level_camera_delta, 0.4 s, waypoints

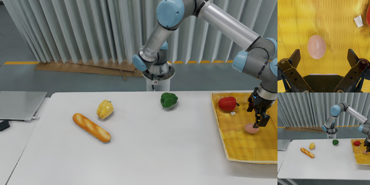R 473 744 546, 0 100 0, 10 0 99, 88. Camera 824, -4 70 71, 100 6 0

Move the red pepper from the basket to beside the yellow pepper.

R443472630500499500501
